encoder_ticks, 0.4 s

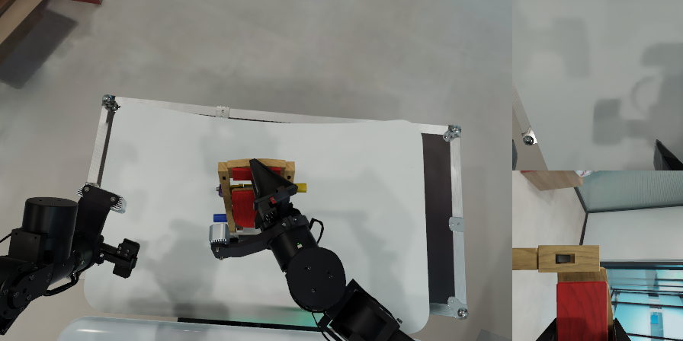R joints 52 86 44 30 22 -80, 333 9 270, 84 48 -24, 26 2 97, 33. L joints -7 67 37 -43 1 8, 226 271 120, 24 -7 -97, -26 -97 0, 87. Camera 226 3 759, 22 1 -98, 7 -100 0
2638,3023,2547,2387,2302,1133,33,1970,2808,2470,1562,2055,2141,87

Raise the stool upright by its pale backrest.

2660,2996,2546,2330,2323,1171,0,1970,2808,2470,1562,2055,2141,88
